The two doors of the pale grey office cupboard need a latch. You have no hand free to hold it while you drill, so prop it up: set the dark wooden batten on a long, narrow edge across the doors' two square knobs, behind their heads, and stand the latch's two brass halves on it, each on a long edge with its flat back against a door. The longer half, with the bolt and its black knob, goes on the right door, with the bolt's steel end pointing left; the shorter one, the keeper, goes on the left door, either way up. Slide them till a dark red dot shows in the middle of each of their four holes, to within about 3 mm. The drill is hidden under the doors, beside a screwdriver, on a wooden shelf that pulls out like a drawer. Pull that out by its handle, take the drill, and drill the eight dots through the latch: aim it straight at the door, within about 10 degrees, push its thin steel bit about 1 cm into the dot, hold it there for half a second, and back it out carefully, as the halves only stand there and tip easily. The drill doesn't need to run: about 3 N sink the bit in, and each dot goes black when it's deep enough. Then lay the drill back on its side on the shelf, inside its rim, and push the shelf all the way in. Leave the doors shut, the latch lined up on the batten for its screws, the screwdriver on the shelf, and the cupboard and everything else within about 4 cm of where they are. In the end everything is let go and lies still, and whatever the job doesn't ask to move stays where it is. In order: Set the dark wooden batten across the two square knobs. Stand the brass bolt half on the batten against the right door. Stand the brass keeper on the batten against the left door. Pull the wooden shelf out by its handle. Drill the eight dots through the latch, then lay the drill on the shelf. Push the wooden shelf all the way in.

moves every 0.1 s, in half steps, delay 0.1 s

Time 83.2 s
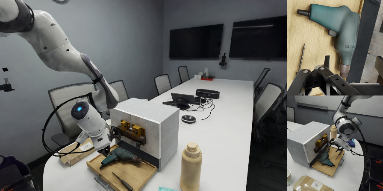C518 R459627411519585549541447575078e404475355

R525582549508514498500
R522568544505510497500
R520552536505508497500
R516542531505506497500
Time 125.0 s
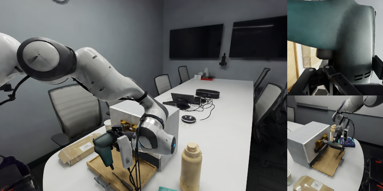C518 R451607408414519548487402515067e433508353

hold
R493500496
R489500490
R489500488
R486498487
R486498487
R489498488
R489498488
R489498490
R491496490
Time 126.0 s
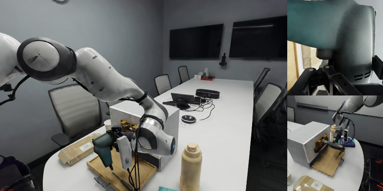C518 R450608408414518548488402515067e433508353

R491496490
R490496486
R487496483
R484500477
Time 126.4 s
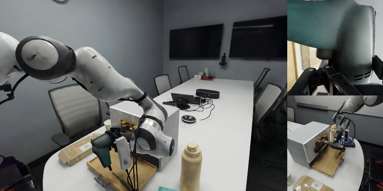C518 R449607407414518548488402514067e432507352

R483502475
R474504465
R466506455
R470506450
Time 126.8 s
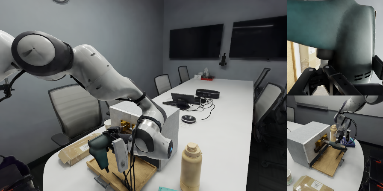C518 R446606403414517548488402514067e432505352

R480506447
R504504451497500495490
R526504456497500495490
R539504467
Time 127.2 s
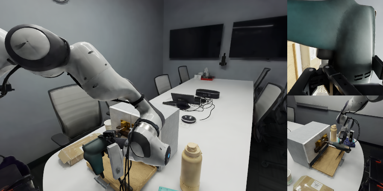C518 R443607396414517548488402514067e431502350

R543502476
R544502493
R539504508
R536506520498494501490
